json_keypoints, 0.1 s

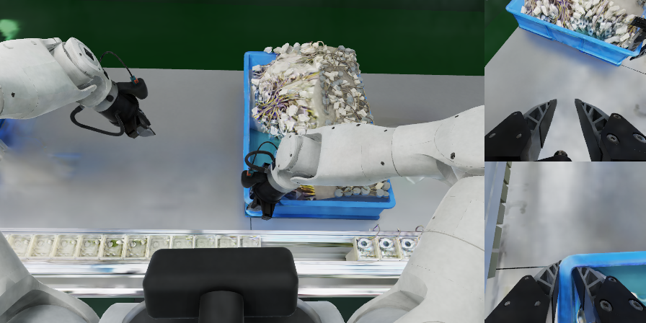R 369 -63 71, 1 40 -92, 100 -4 -1, 14. L 515 206 201, 19 -39 -90, -91 -42 0, 31. Camera -5 -6 850, 55 -3 -84, -1 -100 3
{"right": {"points": [367.4, -110.4, 181.5, 351.5, -61.8, 71.5, 385.6, -63.3, 71.2]}, "left": {"points": [492.9, 253.0, 309.3, 492.0, 195.6, 200.9, 538.3, 217.0, 201.2]}}

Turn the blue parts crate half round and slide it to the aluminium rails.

{"right": {"points": [371.3, -72.6, 186.4, 356.1, -17.2, 79.6, 389.5, -18.0, 79.7]}, "left": {"points": [492.8, 253.0, 309.3, 491.4, 195.2, 200.9, 538.6, 217.1, 201.2]}}
